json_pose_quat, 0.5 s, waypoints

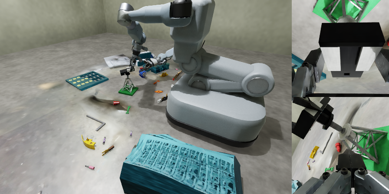R 457 -120 178, 38 88 -29, 45 -45 -77, 0. L 494 -3 228, 26 25 -94, -70 71 -1, 60. Camera -277 1069 770, 41 -73 -54, -87 -49 1
{"right": {"position": [0.457, -0.120, 0.178], "rotation": [0.516, -0.798, -0.090, -0.299], "gripper": 0.000}, "left": {"position": [0.494, -0.003, 0.228], "rotation": [0.168, -0.376, 0.909, 0.066], "gripper": 0.060}}

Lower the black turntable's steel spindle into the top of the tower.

{"left": {"position": [0.494, -0.004, 0.210], "rotation": [0.166, -0.376, 0.909, 0.065], "gripper": 0.019}}
